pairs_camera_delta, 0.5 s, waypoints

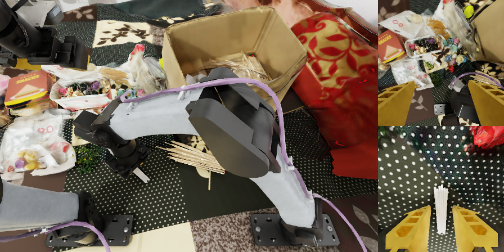R -166 122 576, -8 53 85, 65 -62 45, 34. L -284 -133 422, 2 19 98, 100 2 -3, 93. Camera 548, -1 -61 -80

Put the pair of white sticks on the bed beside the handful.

R: position x=+84 y=-91 z=-81 rotation rx=+1.6 ry=-7.4 rz=-8.2 grip=+1 | L: position x=+0 y=+0 z=+0
